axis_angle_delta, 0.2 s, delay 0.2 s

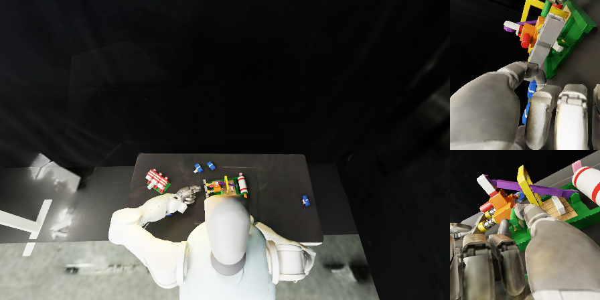R 403 9 80, 97 18 18, 13 -96 25, 20, tips -36 -81 200, -31 -105 199, -18 -76 102, 2 -77 94, 20 -85 82. L 450 146 73, 15 -99 1, 44 6 -89, 0, tips -38 96 187, -39 101 188, -20 77 100, 0 79 94, 18 86 83. Camera -91 25 1366, 54 -2 -84, -2 -100 1

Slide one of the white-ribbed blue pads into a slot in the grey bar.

right position: -1.6 -0.2 0.6; rotation: -0.33 0.26 0.91 0.3; gripper: 2.2; thumb: 0.0 -0.1 0.0; index: 0.0 0.0 0.0; ring: 0.0 0.0 0.0
left position: 0.0 0.3 0.0; middle: 0.0 0.0 0.0; ring: 0.0 0.0 0.0; little: 0.0 0.0 0.0
